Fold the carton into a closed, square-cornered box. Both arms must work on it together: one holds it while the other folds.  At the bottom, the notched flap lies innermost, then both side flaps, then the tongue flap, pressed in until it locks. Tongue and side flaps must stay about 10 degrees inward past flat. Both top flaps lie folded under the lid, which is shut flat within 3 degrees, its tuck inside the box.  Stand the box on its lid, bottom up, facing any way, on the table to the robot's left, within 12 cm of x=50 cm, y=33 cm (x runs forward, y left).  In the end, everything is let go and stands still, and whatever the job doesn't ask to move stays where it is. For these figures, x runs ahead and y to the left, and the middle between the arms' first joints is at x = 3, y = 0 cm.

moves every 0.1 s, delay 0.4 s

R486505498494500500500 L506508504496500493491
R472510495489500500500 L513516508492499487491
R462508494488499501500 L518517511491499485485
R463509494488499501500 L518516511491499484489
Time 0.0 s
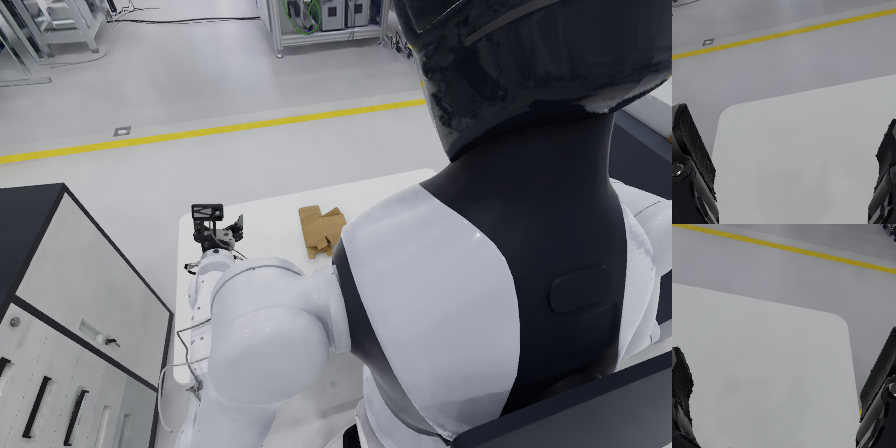C550 R585672441468512594593484533109e631650309 L424663399481510598597517517109e457647261

R463508495488499501500 L517516511491499484484
R463508495487499501500 L516516511491500485490
R463507495488500501500 L516517511491500485485
R463507496488500501500 L515518510491499485490
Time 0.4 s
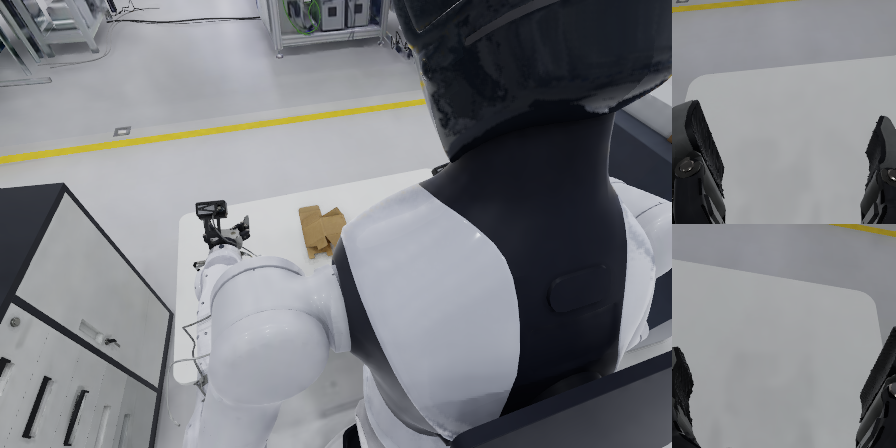C550 R575676439469527591593489535109e627651311 L429670402483525595598502517095e459649264

R462509495488499501500 L517519510490499484484
R464508496488499501500 L516519510490499484489
R464510495487499501500 L516519511491499484485
R463508496487500501500 L516519510490499484490
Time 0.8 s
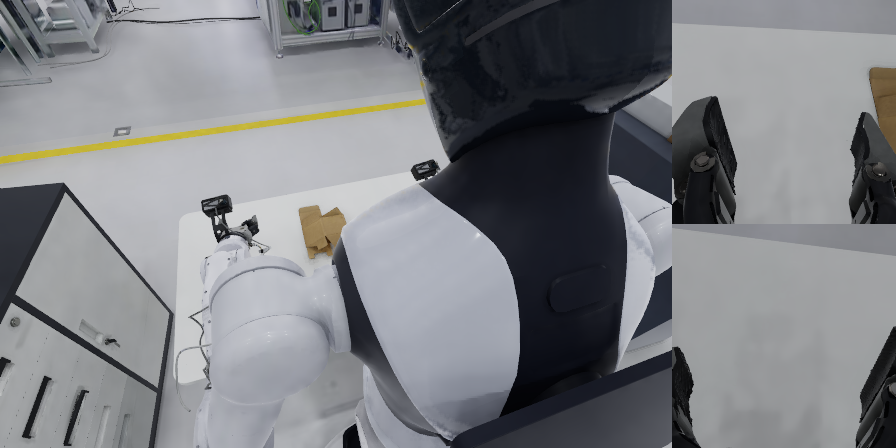C550 R561681437469544584593497536109e620654316 L435678406490541591597482519077e461651270

R463509496488500500500 L516520510490499485485
R463508496488499500500 L516519511490499485489
R463509495487499501500 L517520510490499484484
R463508496487500501500 L516519510490499484490
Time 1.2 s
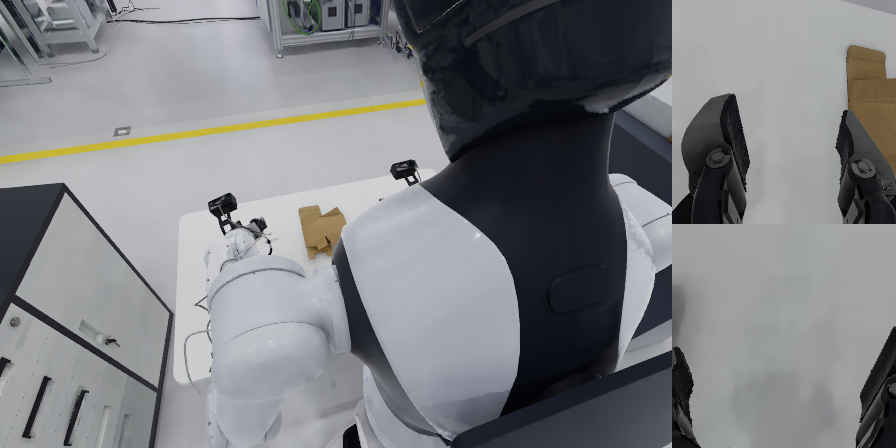C550 R547686435468559574593505536109e611656323 L442686409500555583590464524058e462653279

R463509495487500501500 L515520510490498484485
R463509495488499501500 L515519510490498484490
R464509495488499501500 L516520509490499484485
R463509495487500500500 L516520509490499484490
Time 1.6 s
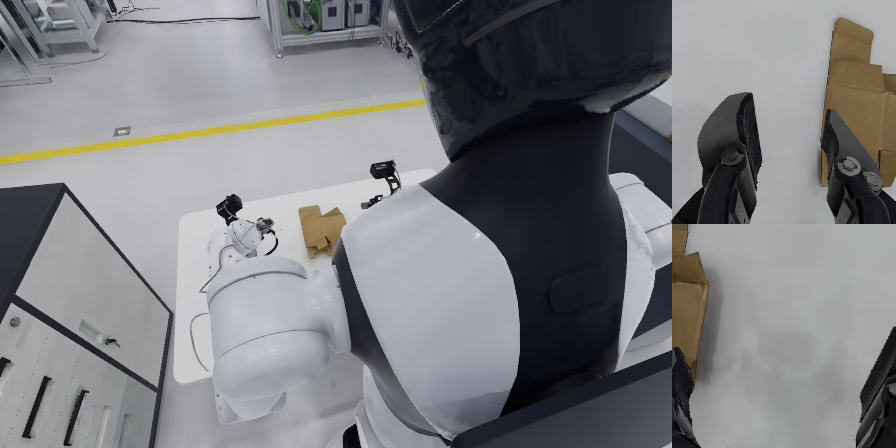C550 R533691433467572562593512535109e600656330 L449694413512566575580449532040e464653289

R465508496488500500500 L514519509490499486485
R470506496490499501500 L512515508492499488490
R477505497492499501500 L510512506494499490494
R487502499495500500500 L506508502496499494500
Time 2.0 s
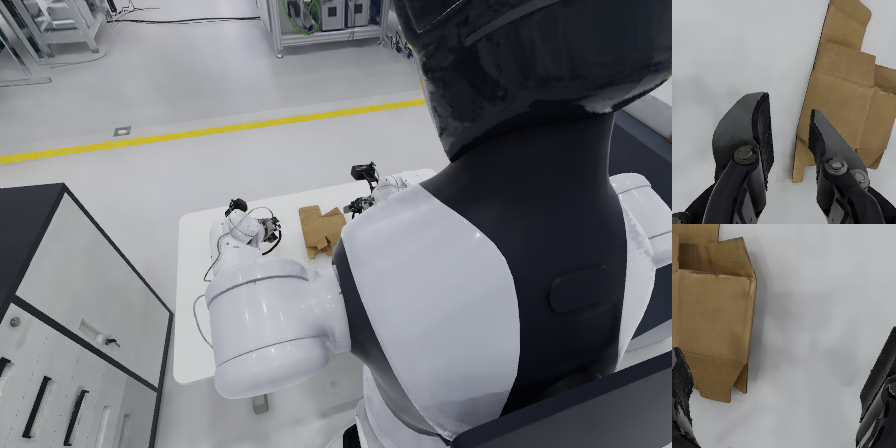C550 R520696430467582547593519532109e589654338 L456702417527571565566438541022e464652300

R489502499496500500500 L505506502497500495490
R489503498496500500500 L505506503497500495490
R489503498496500500500 L505506504497500495500
R491502499497500501500 L505505503497500495500
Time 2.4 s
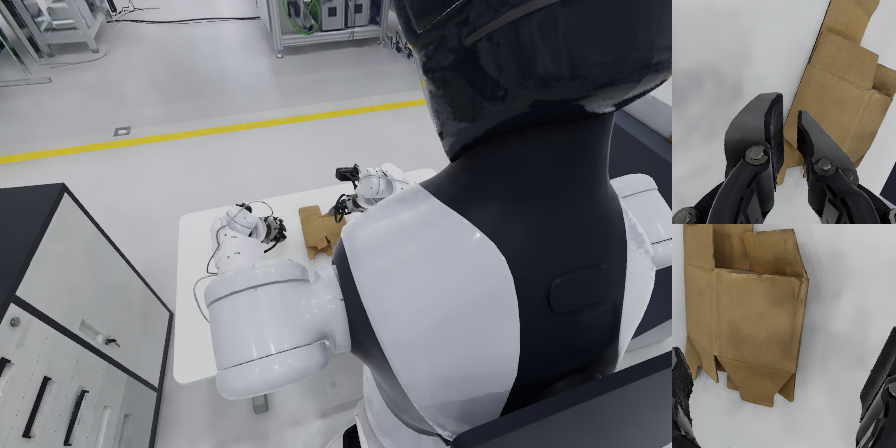C550 R509698429466587536592524530109e580650344 L461708419537573558556433548010e464649309

R492502499497500501500e500495510 L504504502497499496500
R492502499497500500500e500495511 L504503502498499497500
R494502500498500499500 L505503502498500496500
R493501499497500500500 L505504502498500496500
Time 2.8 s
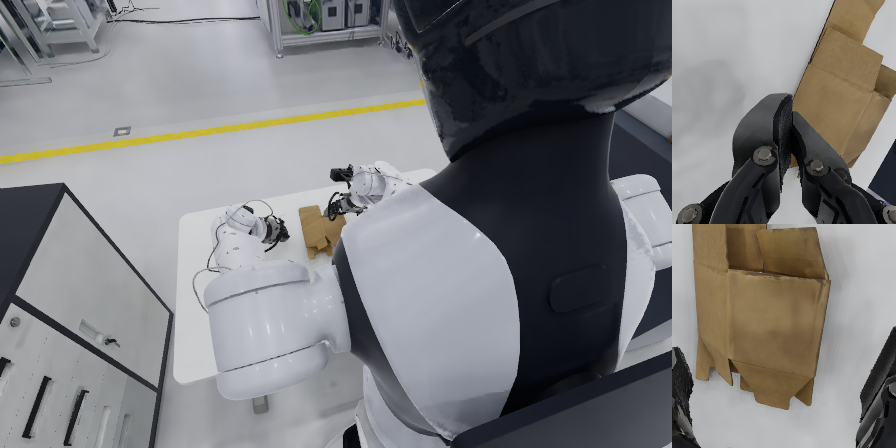C550 R505700428466589531592525528109e576648347 L462710420542572555552431551000e464647313

R495501499 L503502502
R498499500 L502501501
hold
hold
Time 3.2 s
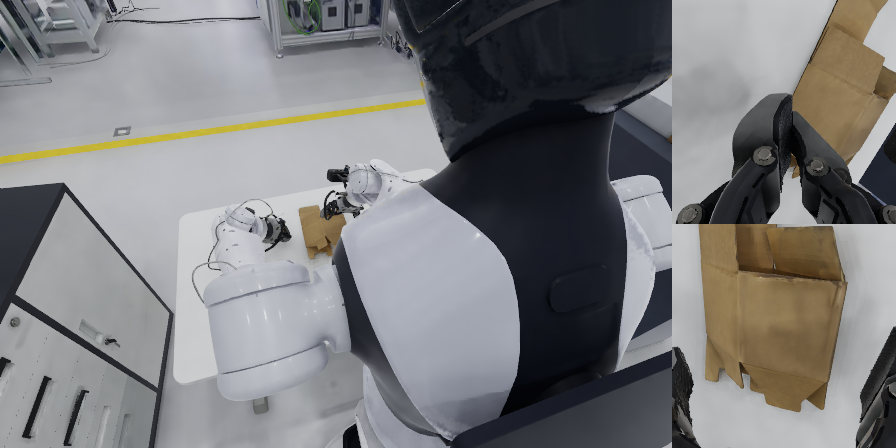C550 R502701428466590528593527527109e576646350 L464711421545572553548431554000e464646315

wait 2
R498508499 L506505502
R498516498 L512512504
R498520497 L516516504
R497520497 L515516503
R495520497 L515516503
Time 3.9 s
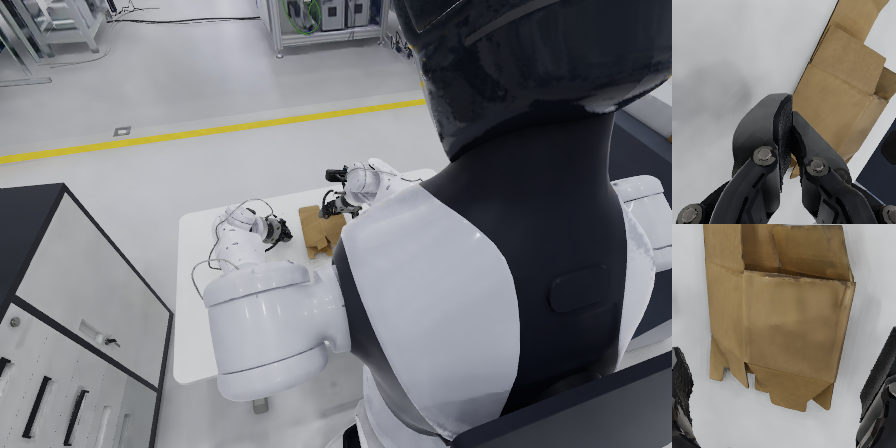C550 R501701428466590527592527527109e575645351 L465712421546572552547430554000e464645317

R494518497 L515516502
R492510497e498496506 L514510502
R490503498e498495507 L512504502
R497498501502499497500 L510500502
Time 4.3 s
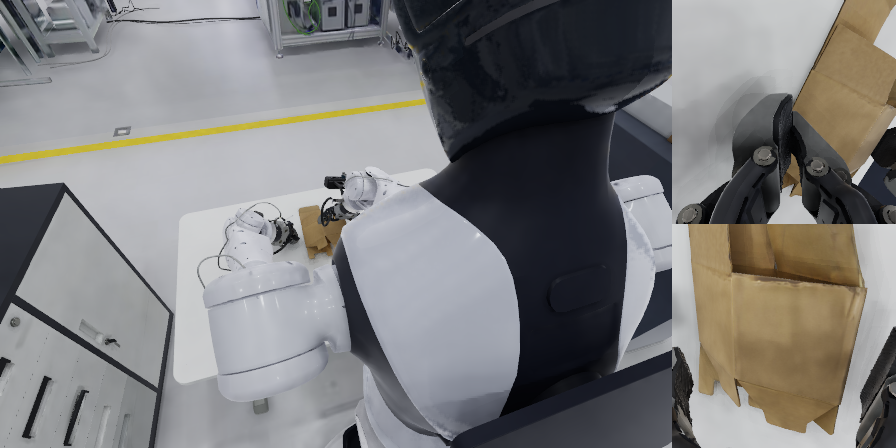C550 R500708427466590527592527527109e573645351 L470718423546572553547430554000e466645319

R502496501501499496500 L512501501
R504494501501499495500 L514501501
R505492502502499494500 L516502500
R505492502502499494500 L518502500501500499500
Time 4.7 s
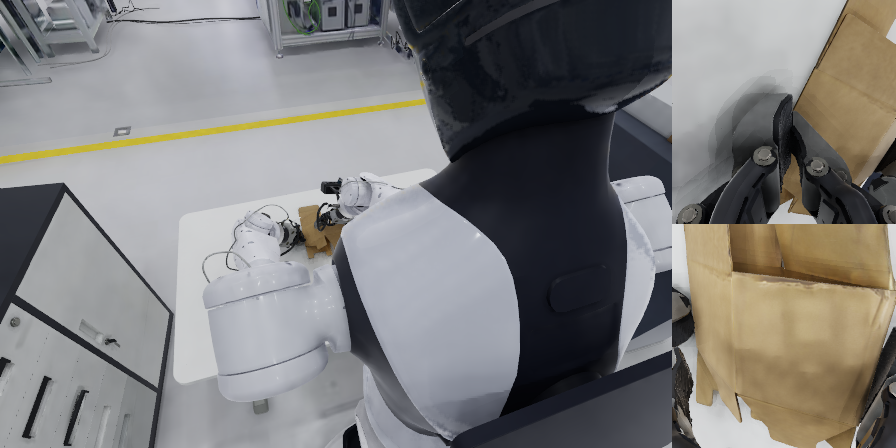C550 R498712426466590527593527526109e572643352 L475720424545572553547430554000e469644321

R505493502502500494500 L519502500502500497500
R505494502502500493500 L521502500504501495500
R503495501502499493500e501495509 L520503499505501494500
R500497499501499496500e502496508 L515505497502500496500
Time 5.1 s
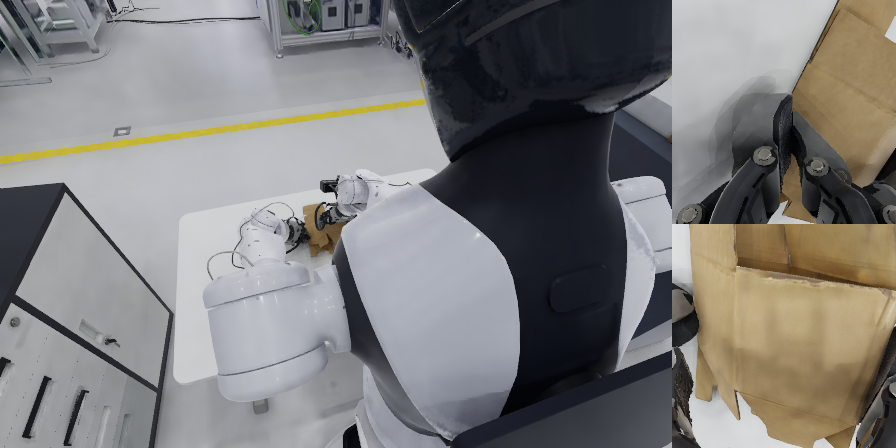C550 R500710427473592528594519527109e572642353 L479719426545571554546430554000e471645321

R501498499501498497493 L515505495501501496500
R501499499500499497493 L516505495502501496500
R500498499500499497494 L516505495502501496500
R498498498 L515506495500501497500
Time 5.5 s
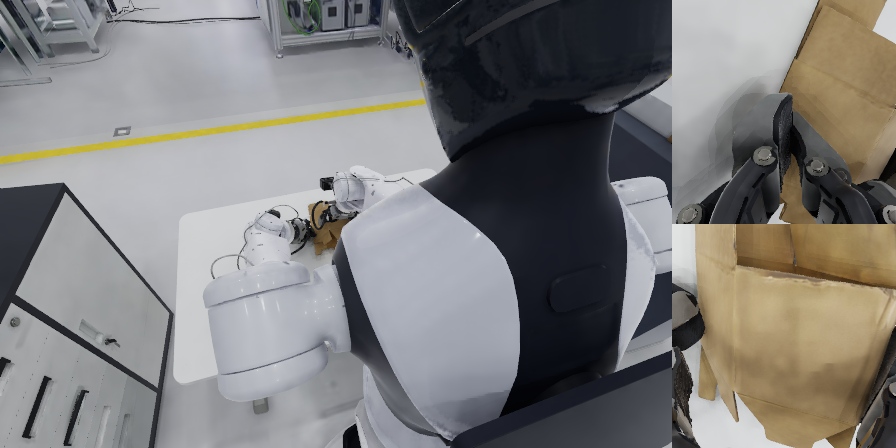C550 R502708428482594530596510527109e572641355 L484718428549564559542423548000e473645320

R498499497500499498494 L515505495500501497500
R499500497501499497494 L516504495501502496500
R498500496501499497495 L516504495502502496500
R496499496 L514506494
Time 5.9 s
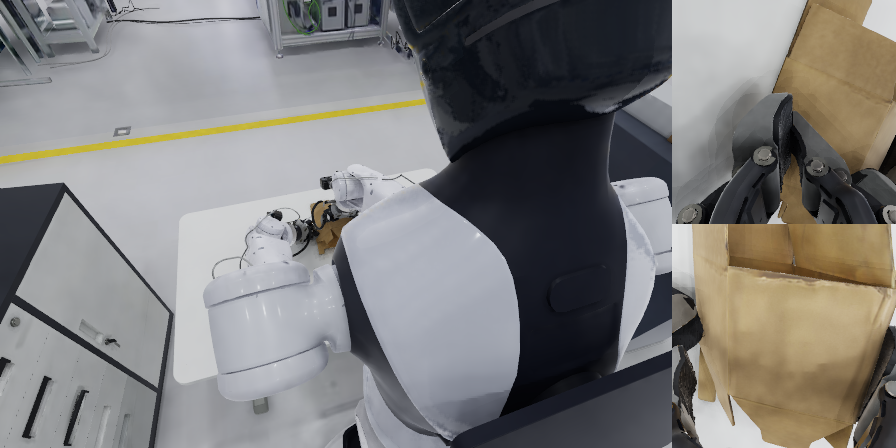C550 R504707429486594531596505527105e572640357 L486717429551559562539420545000e474646319

R495499496e501498503 L512506494
R494499496 L511507494
R495500496 L511507494
R495500496 L511507494
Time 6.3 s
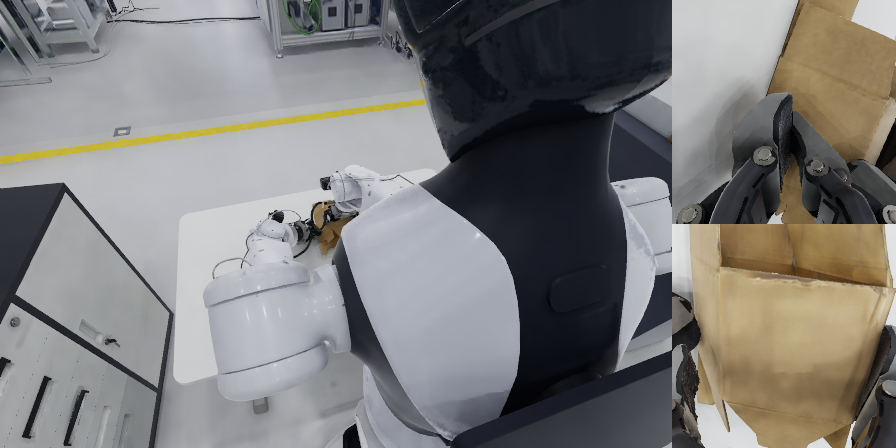C550 R505707429490594533596500527101e572640357 L488716429553555565537417541000e474646319

R495500496 L511507493497501499500
R495500495 L511507493497501499500
R495500495 L511507494
R495500496 L511507494
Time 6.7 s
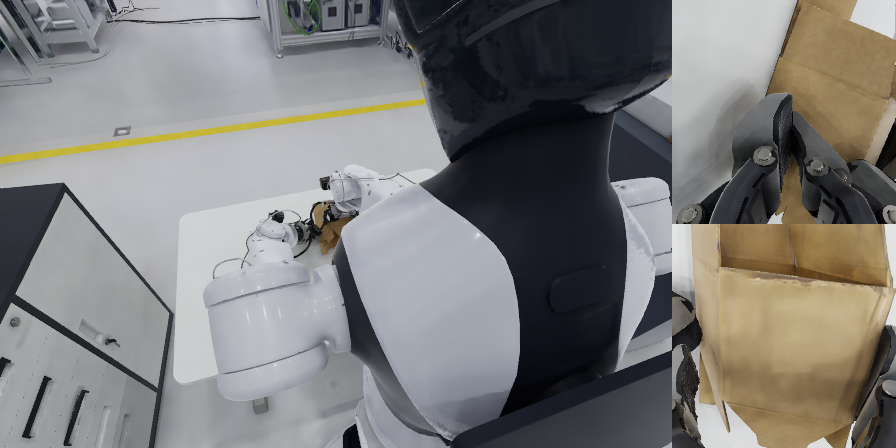C550 R505707429491594533596500527101e572639358 L488716429553555565537416541000e474646319

R495500496 L511507494
R495500496 L511507493
R495499495 L511507493
R495499495 L511507494
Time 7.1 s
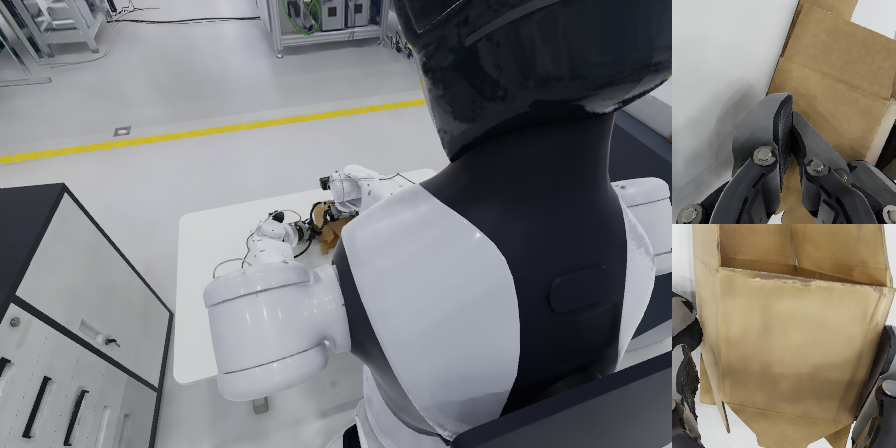C550 R505707429491594533596500527101e572639358 L488716429552555565536417542000e475646319

R495500496 L510507494
R495500496 L510507493
R495500496 L510507493
R495500496 L510507493
R495500495 L510507493
R497500498 L504503496499501500500
R499500500500500500500 L499500499500500500500
R500500501 L499499499
R501502501 L496503498497501501500
R503505502500501500500 L493506498496502502500
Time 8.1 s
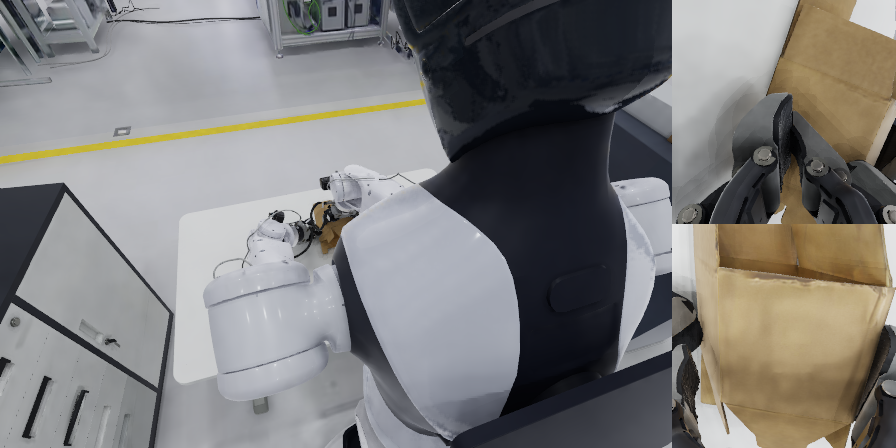C550 R505707429491594533596500527101e572639358 L488716429552555565536417542000e475646319

R504506502 L491507498496502503500
R503504501 L493506497497502502500
R503504501499501501500 L496506497497502502500
R503505502 L495507498496502503500
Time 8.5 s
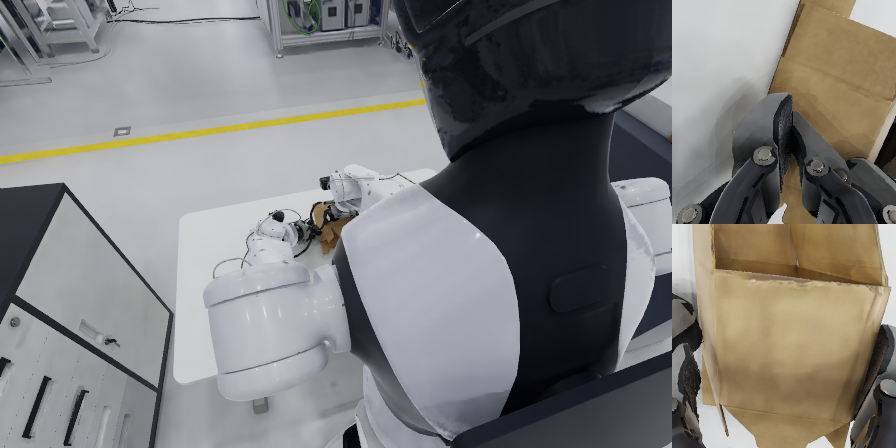C550 R505707429491594533596500527099e572639358 L488716429553557563537418543000e474646320

R505506502 L495508498496502503500
R504506501 L495508498497502502500
R503504501 L497506498
R502503500 L497502499
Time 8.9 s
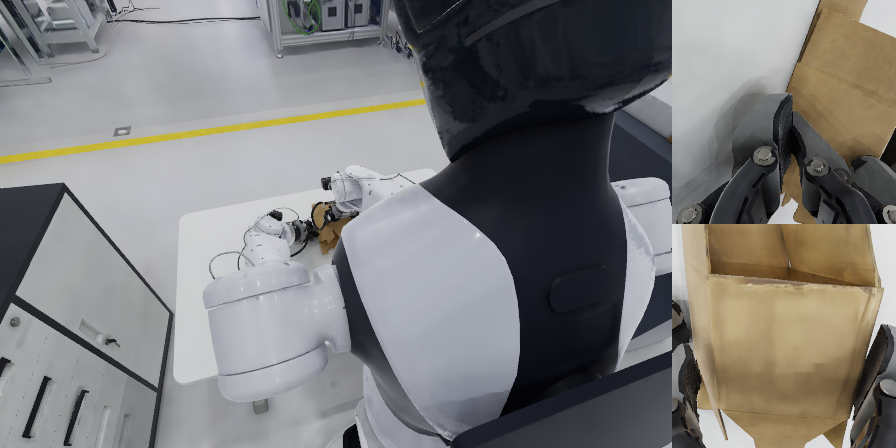C550 R506709430490594532597501526099e572639358 L486718429553561559541421545000e472644322

R502502500 L497501499
R502501500 L497501499
L497501499
L497501499
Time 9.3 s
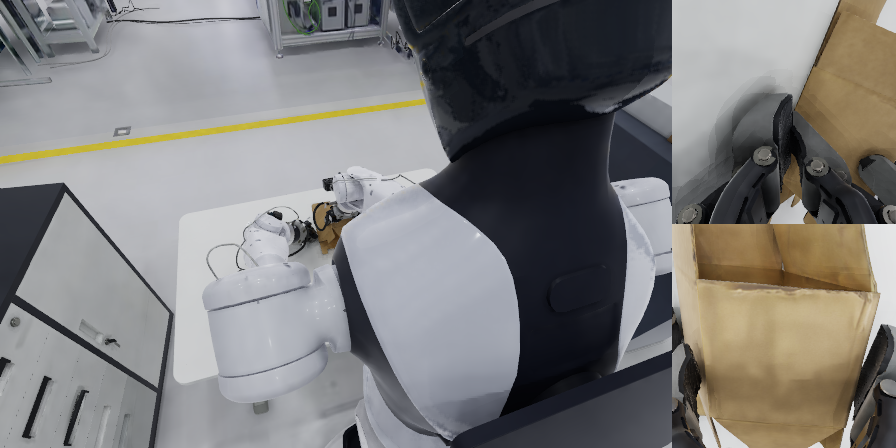C550 R507710430490594532597501525099e573639358 L485720428553563556543423547000e471642325

hold
hold
hold
hold
hold
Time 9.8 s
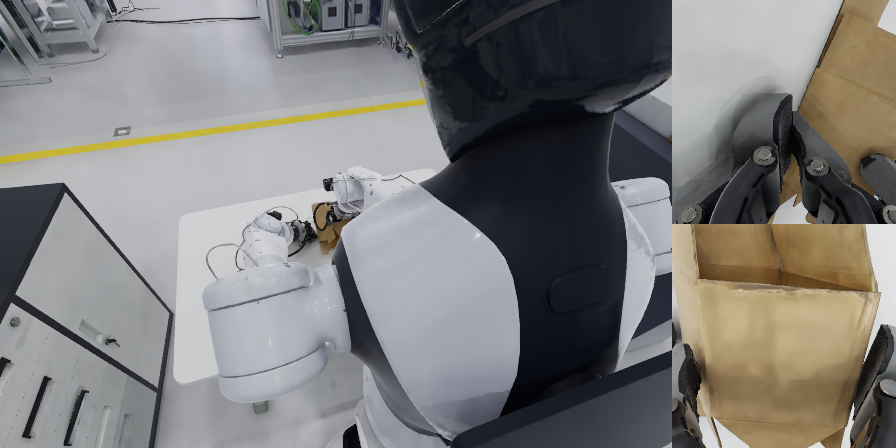C550 R507710431490594532597501525099e573639358 L485721428553564556543423547000e471642325

R497500500 L503500501500499500500
R495499500 L506499502
R495496500 L509499503
R495494501 L510498502
R495493501 L509498502501499499500
R495493500 L511498502502500498500
R495494499 L511497501503500496500
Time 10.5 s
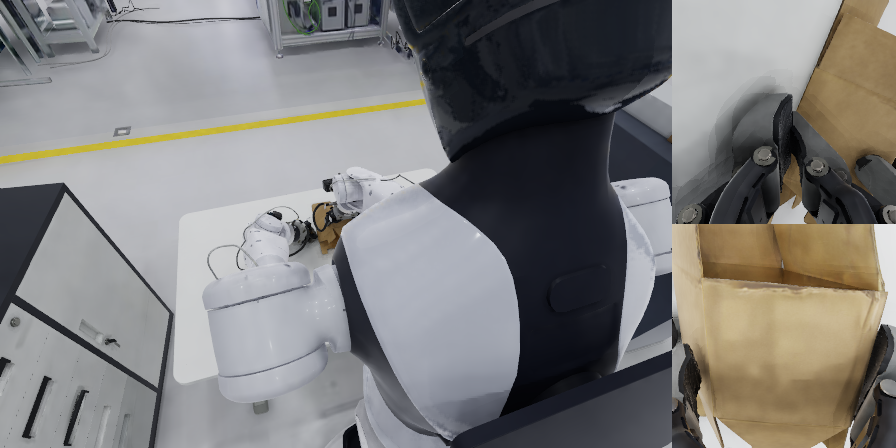C550 R507711430491594532597501525099e572639359 L485721429552564557543423547000e471642325

R494494499 L511496501503500495500
R494496499 L509498500502500497500
R494497500 L509497500502500497500
R495497499e500496505 L510497500503500496500
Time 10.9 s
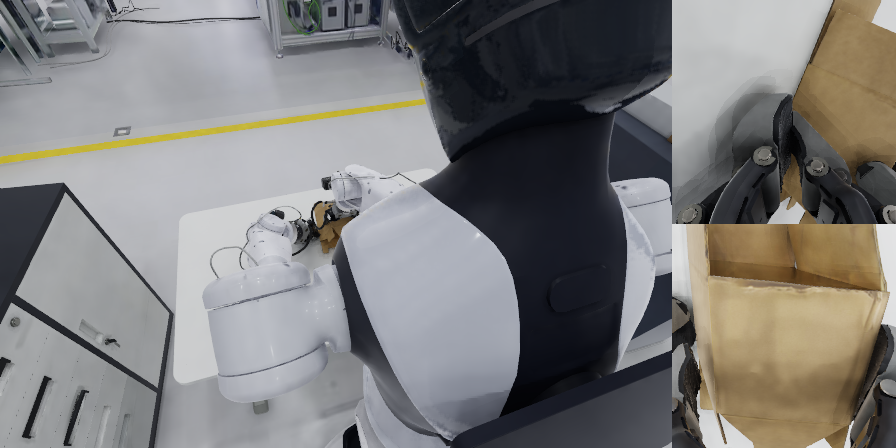C550 R506709430491594532597501525099e571638359 L487719430552562559542422546000e472643324

R496498499e501497504 L509498500502501497500
L508499500
L506500500
L506500500
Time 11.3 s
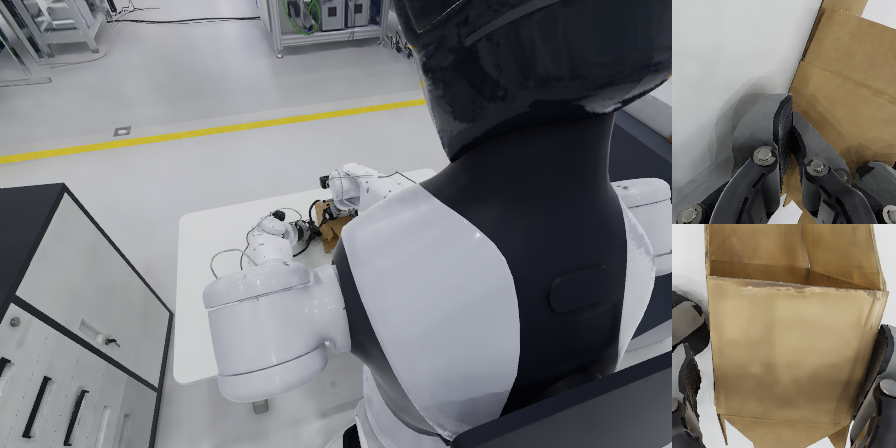C550 R504707430491594532597501525099e571638359 L488718430554558561539419543000e473644323

L506500499
L506500499
L505500500
L504500500
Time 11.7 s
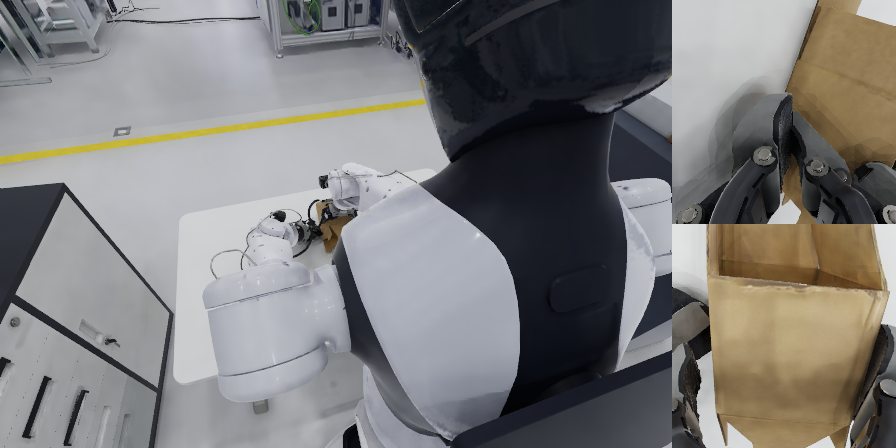C550 R504707430490594532597501525099e571637360 L489718430555556562538417542000e473644323

L503500499
L503500499
L502500499
L502501500
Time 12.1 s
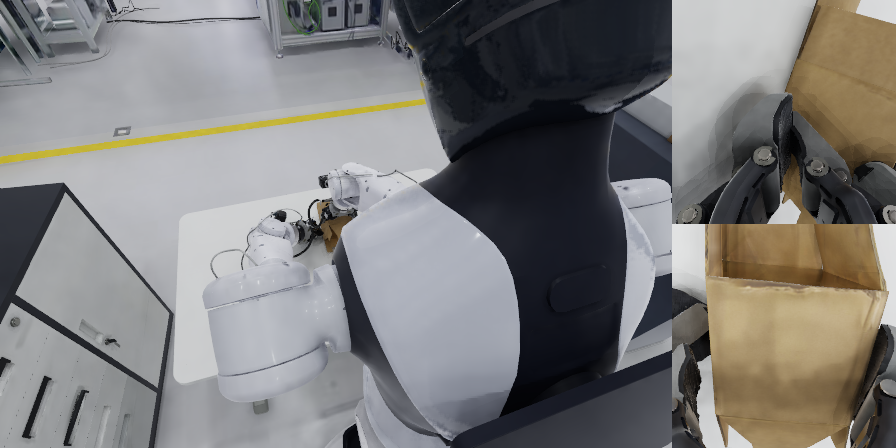C550 R504707430490594532597501525099e571637360 L490718430555556562538417542000e473644323

hold
L498500501
L496498502
L496498502
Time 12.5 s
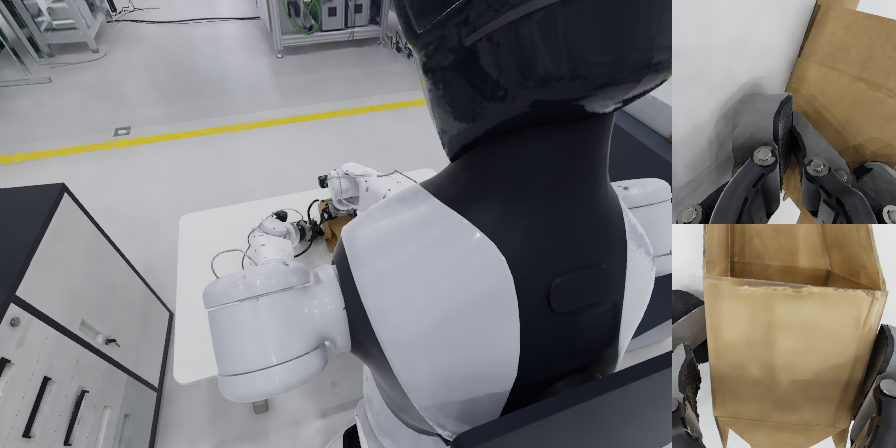C550 R503707430490594532597501525099e571637360 L491718430556556561537417542000e474644323

L497500501
L497500500
L498500500
hold
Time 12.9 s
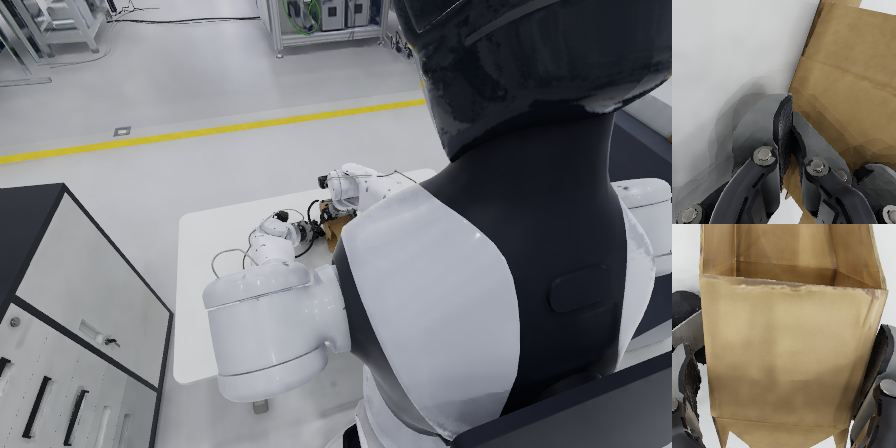C550 R503707430490594532597501525099e571637360 L492718430556556561537417542000e474644323

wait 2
L501501500
L504500501
L504500500
L504500500
R501499502 L493498498
R502499504 L482496497
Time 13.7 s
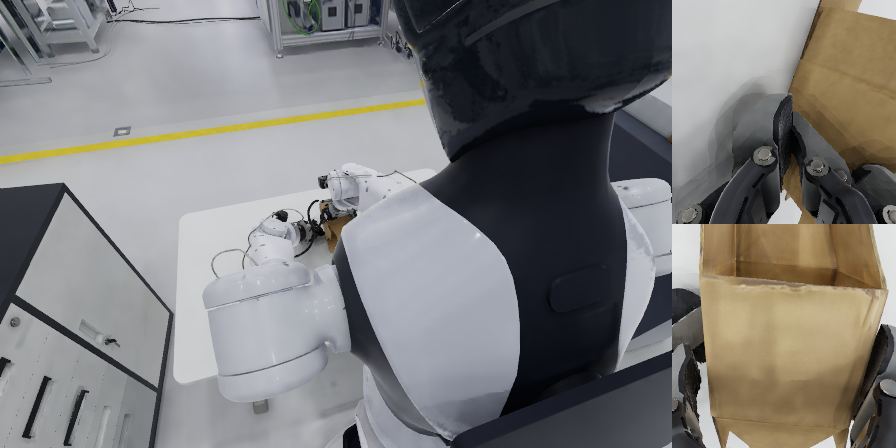C550 R503707430490594532597501525099e571637360 L491718430556556561538417542000e474644323

R502498504500500500492 L479493493501500500514
R501498502500500500492 L485490490501500500508
R500498501500500500484 L490490487500500500509
R499498501500500500484 L487490488
